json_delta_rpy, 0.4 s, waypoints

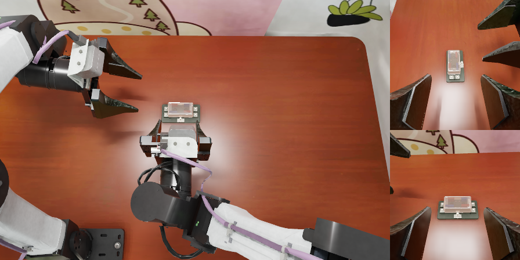R 252 28 117, 99 1 -12, 0 -100 -3, 74. L 315 119 146, -3 -97 -25, -100 3 1, 70. Camera 103 -9 675, 24 0 -97, 1 -100 0

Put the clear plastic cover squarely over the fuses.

{"done": true}
